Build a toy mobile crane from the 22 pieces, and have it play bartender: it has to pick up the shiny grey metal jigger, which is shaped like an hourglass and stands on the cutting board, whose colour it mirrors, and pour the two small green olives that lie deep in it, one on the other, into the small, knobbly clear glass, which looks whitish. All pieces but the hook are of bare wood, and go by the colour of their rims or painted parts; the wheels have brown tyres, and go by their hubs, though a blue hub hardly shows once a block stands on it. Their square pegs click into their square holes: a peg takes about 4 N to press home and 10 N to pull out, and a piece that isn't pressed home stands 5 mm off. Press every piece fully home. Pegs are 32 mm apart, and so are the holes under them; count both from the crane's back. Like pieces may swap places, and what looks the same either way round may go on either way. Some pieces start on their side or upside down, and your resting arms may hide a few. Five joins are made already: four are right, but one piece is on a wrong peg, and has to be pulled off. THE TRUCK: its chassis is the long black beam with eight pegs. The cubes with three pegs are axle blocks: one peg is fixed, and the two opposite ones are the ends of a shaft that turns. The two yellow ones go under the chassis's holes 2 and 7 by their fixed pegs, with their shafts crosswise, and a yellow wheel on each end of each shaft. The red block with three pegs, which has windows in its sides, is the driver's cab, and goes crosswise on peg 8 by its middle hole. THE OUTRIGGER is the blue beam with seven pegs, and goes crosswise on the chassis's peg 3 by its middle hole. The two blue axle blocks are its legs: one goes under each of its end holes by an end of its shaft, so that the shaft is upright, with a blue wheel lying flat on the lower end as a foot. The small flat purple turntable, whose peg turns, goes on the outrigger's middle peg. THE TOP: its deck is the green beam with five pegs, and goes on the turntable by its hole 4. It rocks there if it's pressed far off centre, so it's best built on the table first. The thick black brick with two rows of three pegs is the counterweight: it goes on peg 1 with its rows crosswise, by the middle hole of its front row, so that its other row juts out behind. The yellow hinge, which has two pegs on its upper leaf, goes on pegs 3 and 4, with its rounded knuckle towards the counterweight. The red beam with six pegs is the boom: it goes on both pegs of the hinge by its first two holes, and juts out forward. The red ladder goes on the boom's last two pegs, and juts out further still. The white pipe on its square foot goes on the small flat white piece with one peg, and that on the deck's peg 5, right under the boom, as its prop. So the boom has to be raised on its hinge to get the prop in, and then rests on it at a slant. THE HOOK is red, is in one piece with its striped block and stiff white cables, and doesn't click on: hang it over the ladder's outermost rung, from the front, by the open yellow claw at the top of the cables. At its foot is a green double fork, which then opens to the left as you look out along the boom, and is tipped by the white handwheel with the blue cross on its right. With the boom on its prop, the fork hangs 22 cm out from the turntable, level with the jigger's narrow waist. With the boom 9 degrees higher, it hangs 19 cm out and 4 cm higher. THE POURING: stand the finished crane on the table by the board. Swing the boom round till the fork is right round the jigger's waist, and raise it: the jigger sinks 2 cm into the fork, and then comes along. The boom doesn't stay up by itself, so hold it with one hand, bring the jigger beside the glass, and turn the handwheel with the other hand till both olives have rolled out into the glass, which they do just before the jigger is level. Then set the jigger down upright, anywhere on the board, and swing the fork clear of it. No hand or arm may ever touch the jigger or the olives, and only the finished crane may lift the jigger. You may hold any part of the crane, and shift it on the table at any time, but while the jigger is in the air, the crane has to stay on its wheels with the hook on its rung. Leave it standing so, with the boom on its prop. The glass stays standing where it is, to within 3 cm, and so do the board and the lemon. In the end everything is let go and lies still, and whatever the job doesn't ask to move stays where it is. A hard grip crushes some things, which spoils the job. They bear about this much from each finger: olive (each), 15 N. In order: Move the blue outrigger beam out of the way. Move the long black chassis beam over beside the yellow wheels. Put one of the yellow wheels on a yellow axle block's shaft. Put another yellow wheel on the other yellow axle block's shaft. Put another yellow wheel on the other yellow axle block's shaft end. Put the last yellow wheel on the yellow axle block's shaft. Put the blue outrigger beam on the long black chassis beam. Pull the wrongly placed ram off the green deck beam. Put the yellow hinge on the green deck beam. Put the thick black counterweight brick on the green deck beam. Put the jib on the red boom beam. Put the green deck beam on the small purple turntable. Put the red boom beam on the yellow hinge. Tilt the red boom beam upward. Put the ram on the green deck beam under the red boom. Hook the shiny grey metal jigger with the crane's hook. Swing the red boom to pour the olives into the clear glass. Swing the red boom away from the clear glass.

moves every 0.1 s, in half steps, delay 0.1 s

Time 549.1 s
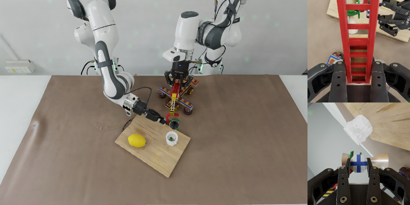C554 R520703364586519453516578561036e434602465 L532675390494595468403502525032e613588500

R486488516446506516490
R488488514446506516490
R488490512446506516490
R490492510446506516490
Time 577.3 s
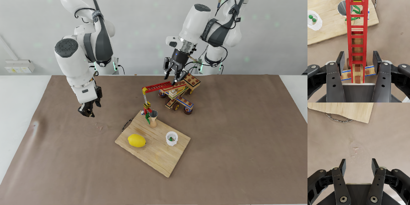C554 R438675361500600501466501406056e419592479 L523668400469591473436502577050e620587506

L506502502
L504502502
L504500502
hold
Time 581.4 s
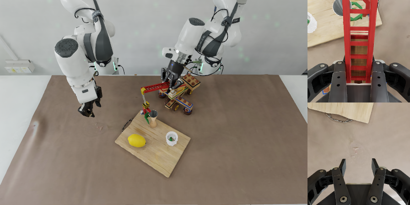C554 R438675361500600501466501406056e419592479 L520681397469591473436501577032e613588500

L504496502
L504496504
L504496504
L504496504
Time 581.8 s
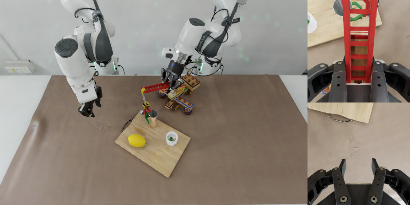C554 R438675361500600501466501406056e419592479 L520681397469591473436501577032e613588500

L502496502
L502496502
L502496502
L502496502
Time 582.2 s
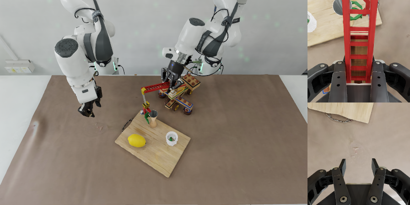C554 R438675361500600501466501406056e419592479 L520681397469591473436501577032e613588500

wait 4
L498498502500504500490
L496498504500508500490
L494498506500512500490
L494498508500514500490
L494498510500514500490
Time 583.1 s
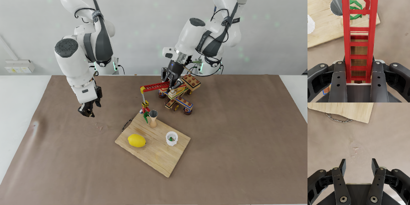C554 R438675361500600501466501406056e419592479 L519681398468591475440501580032e613588500

L492498510500514500490
L492498510500516500490
L492498510500516500490
L494498510500516500490
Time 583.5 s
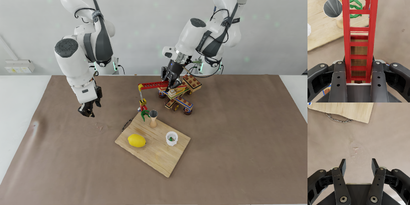C554 R438675361500600501466501406056e419592479 L518681399466592478447501585032e613588500

L494498510500514500490
L494498510500514500490
L494498512500514500490
L494498512500514500490
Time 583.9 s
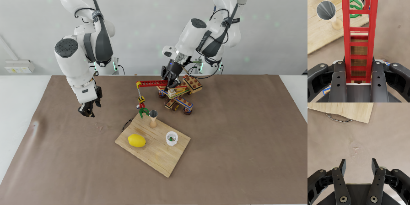C554 R438675361500600501466501406056e419592479 L518681401465592481454501589032e613588500

L494498512500514500490
L494498512500516502490
L494498512500516502490
L494498512500514502490
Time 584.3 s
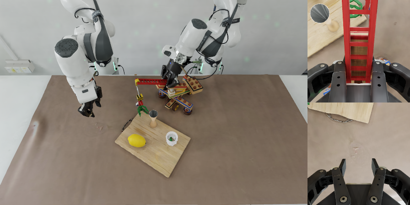C554 R438675361500600501466501406056e419592479 L517680402463591484462500592032e613588499

L496498512500510500490
L496498510500506500490
L498498506
L498498504
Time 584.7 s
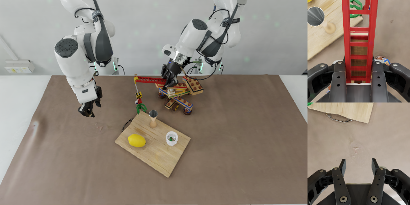C554 R438675361500600501466501406056e419592479 L516681403462592486466501594032e613588499

L500498504
L500498504
L500498504
L500498504
L500498504
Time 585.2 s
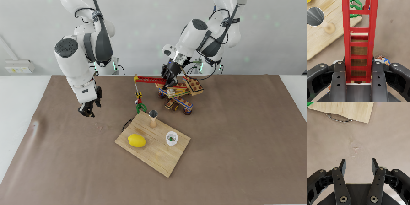C554 R438675361500600501466501406056e419592479 L516681403462592486466501594032e613588499

L498498504500500500540
L498498504500500500540
L500498504500500500540
L500502502500500500533
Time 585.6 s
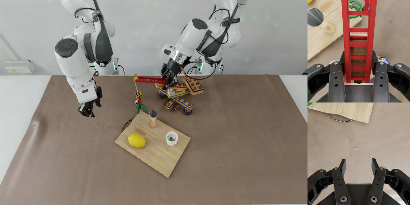C554 R438675361500600501466501406056e419592479 L516679404462591486467501594053e614588500

L504508500500498500521
L504514498500498498508
L504514498
L502512498
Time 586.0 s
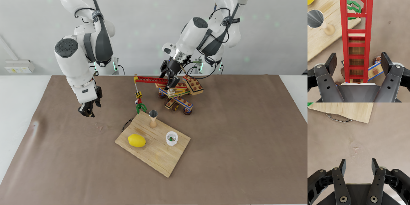C554 R438675361500600501466501406056e419592479 L516679404461591486467501594074e614588500

L502510496
L500508494
L500506494
L500504492
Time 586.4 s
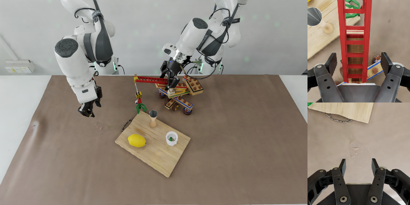C554 R438675361500600501466501406056e419592479 L516680404462591487467500594074e614588500

L498502492
L506488494
L512474498
L524444502
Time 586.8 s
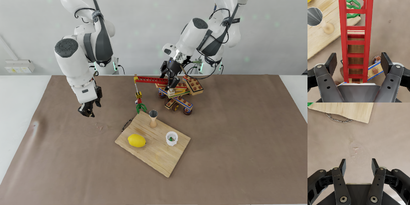C554 R438675361500600501466501406056e419592479 L517680404462591486466500594074e615588500

L536414506
L550384516
L560368522
L580374527
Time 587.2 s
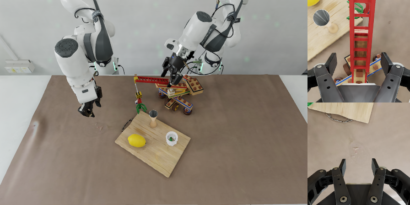C554 R438675361500600501466501406056e419592479 L520668404461591485466501594074e620588504

L594390527
L602416525
L606436523
L594454521
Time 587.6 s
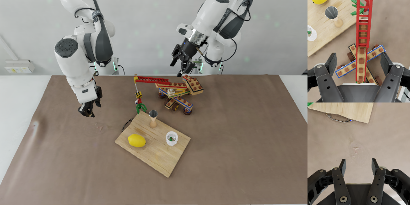C554 R438675361500600501466501406056e419592479 L533654405461591485465500594074e629588510

L590464523
L584472523500506496500
L578474523498508496500
L562480520498508496500
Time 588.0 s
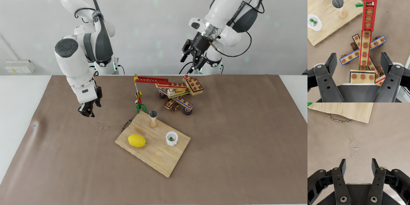C554 R438675361500600501466501406056e419592479 L544649406462591486463499593074e635590515

L554482520498508498500
L550486522498508498500
L548486520496508496500e522510532
L546486520496508496500e520510532
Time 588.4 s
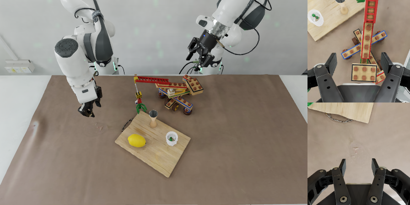C554 R438675361500600501466501406056e419592479 L549648406461591486463499593074e638590517

L542486520496508496500
L532488522496508496500
L528488522496508496500
L528488522496508496500
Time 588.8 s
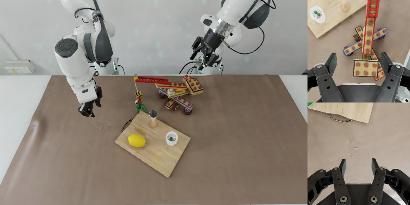C554 R438675361500600501466501406056e419592479 L552647406461591486463499593074e639591518

L532488522496508496500
L532488520496508496500
L528490520496508496500
L524492520496508496500
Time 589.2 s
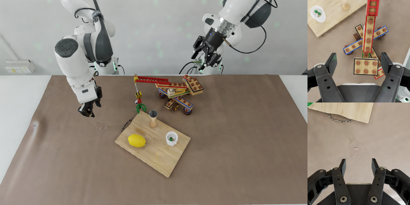C554 R438675361500600501466501406056e419592479 L554646406461591486464499593074e639591519

L520494520496508496500
L518494520496508496500
L516494518498506498500
L510494512
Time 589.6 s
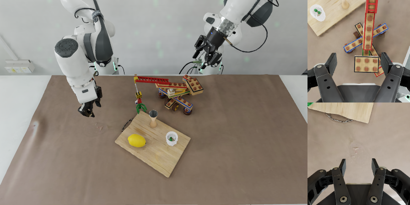C554 R438675361500600501466501406056e419592479 L556645408462592486466500594074e640592520

L506496508
hold
hold
L496502496
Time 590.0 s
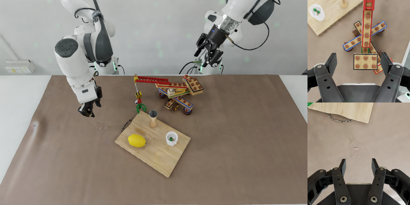C554 R438675361500600501466501406056e419592479 L557645410462591486467500594074e642592522

L498502494
L498502494
L498502494
L498502494
L498502494
L498502494
L498502494
L498502494
L498502494
L498500494
L498500496
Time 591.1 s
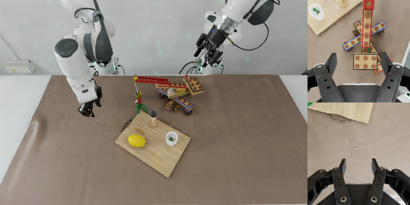C554 R438675361500600501466501406056e419592479 L557645409462592487467500594074e641592522

L498498496
L498496496
L498496496
L498496496
L498496496
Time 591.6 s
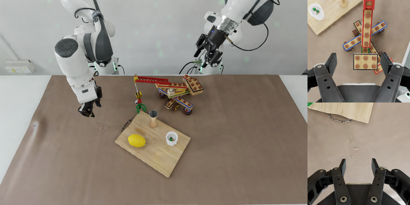C554 R438675361500600501466501406056e419592479 L557645409462592486467500594074e641592522

hold
hold
hold
hold
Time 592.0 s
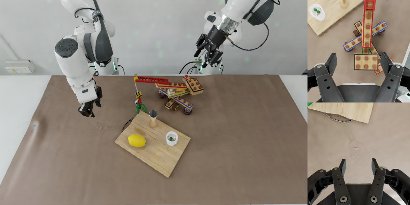C554 R438675361500600501466501406056e419592479 L557645409462592486467501594074e641592522

hold
hold
hold
hold
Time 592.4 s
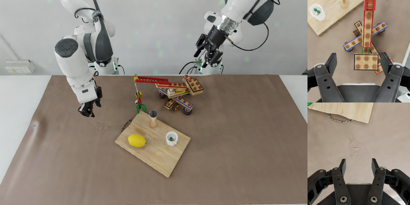C554 R438675361500600501466501406056e419592479 L557645409462592486467501594074e641592521

hold
hold
hold
hold
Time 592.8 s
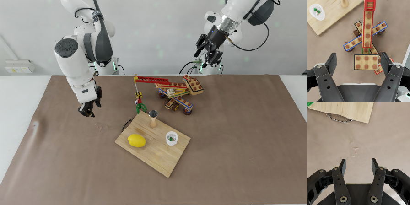C554 R438675361500600501466501406056e419592479 L557645409462592486467501594074e641592521

hold
hold
hold
hold
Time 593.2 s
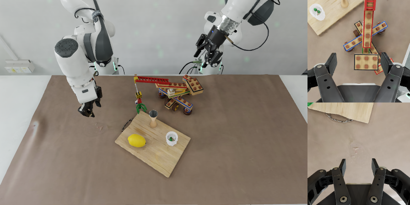C554 R438675361500600501466501406056e419592479 L557645409462592486467501594074e641592521

done
